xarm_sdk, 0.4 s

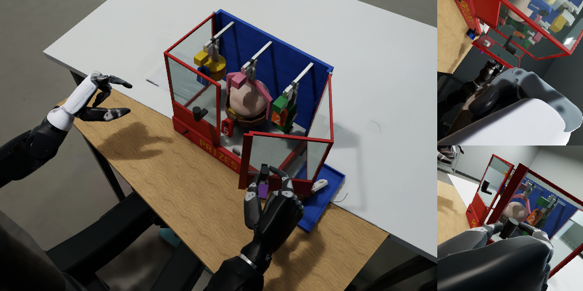R 465 -177 194, 50 87 0, 74 -43 51, 23, tips -22 106 164, -24 150 180, -27 98 112, -47 103 114, -63 103 107. L 399 153 206, 41 -91 -1, 52 22 82, 46, tips 48 103 159, 50 171 163, 42 111 102, 62 113 95, 78 117 89. Camera 156 -340 821, 40 37 -84, 68 -74 0
right.set_servo_cartesian([465.5, -177.0, 194.3, 89.6, -59.4, 150.2])
right.set_gripper_position(279)
right.move_thumb(-21.9, 106.2, 163.7)
right.move_index(-23.7, 150.2, 180.4)
right.move_middle(-27.0, 97.7, 112.0)
right.move_ring(-46.5, 102.7, 113.6)
right.move_little(-63.5, 102.8, 107.3)
left.set_servo_cartesian([399.0, 152.9, 205.9, 90.7, 34.6, 24.3])
left.set_gripper_position(531)
left.move_thumb(48.2, 103.3, 158.7)
left.move_index(49.5, 171.3, 163.0)
left.move_middle(41.9, 110.8, 102.4)
left.move_ring(61.7, 113.0, 95.2)
left.move_little(77.5, 117.3, 89.1)

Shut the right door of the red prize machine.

right.set_servo_cartesian([467.3, -117.6, 194.1, 89.2, -60.1, 152.5])
right.set_gripper_position(87)
right.move_thumb(-22.2, 105.5, 163.9)
right.move_index(-23.7, 150.0, 180.3)
right.move_little(-63.4, 102.8, 107.1)
left.set_servo_cartesian([382.6, 186.3, 205.7, 87.9, 42.4, 22.9])
left.set_gripper_position(614)
left.move_index(49.5, 170.8, 163.0)
